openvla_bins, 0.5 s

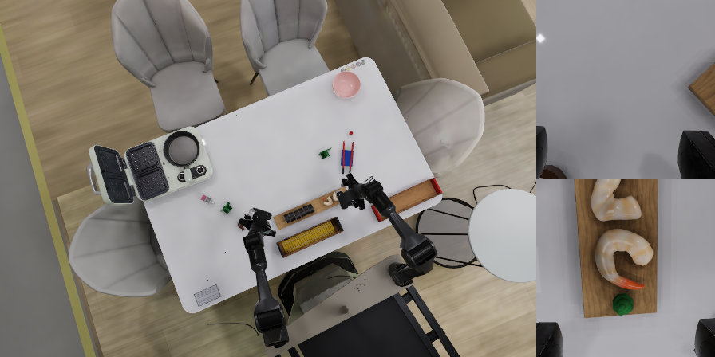R 340 66 1395, -17 10 98, -39 -92 2, 66. L -42 176 1371, 6 -25 97, 92 39 4, 62. Camera 1497, -1 -15 -99

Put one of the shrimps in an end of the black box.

129 129 128 127 129 127 202 105 123 130 137 125 58 166
